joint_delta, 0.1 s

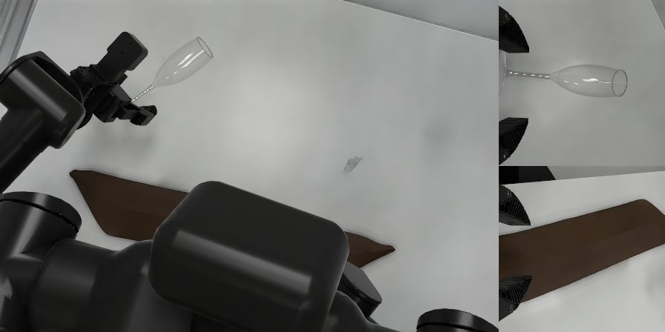R joints 11 -35 64 -133 20 65 19, 114 13 79, 15 45 -88, 97 -23 5, 61. L joints 11 44 -7 -121 24 69 -15, 340 304 105, 34 -18 -92, -52 -85 -2, 77. Camera 59 -5 1301, 17 5 -98, 27 -96 0

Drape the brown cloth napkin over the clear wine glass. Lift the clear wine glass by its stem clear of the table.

R401539601557523509568491 L431523435557488498466487
